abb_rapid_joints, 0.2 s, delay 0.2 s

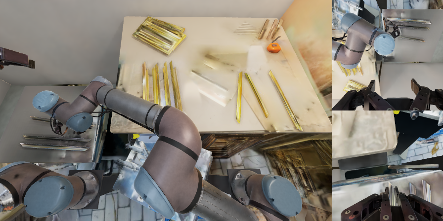R joints 150 -28 44 -105 -90 -20, 304 423 12, 1 0 -100, -99 15 -1, 18. L joints 73 -126 112 -101 -82 -15, 369 447 423, 46 0 -89, -1 100 0, 88. Camera 72 9 764, 40 -2 -92, -1 -100 1
T_ROB_R: MoveAbsJ [150.5,-28.4,43.5,-104.9,-90.1,-20.1], vmax, fine, tool0;
T_ROB_R: g_MoveTo 17.8;
T_ROB_L: MoveAbsJ [72.6,-126.5,112.3,-101.4,-82.2,-15.4], vmax, fine, tool0;
T_ROB_L: g_MoveTo 87.6;

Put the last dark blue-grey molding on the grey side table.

T_ROB_R: MoveAbsJ [152.5,-24.1,38.0,-103.3,-89.8,-23.9], vmax, fine, tool0;
T_ROB_R: g_MoveTo 0.4;
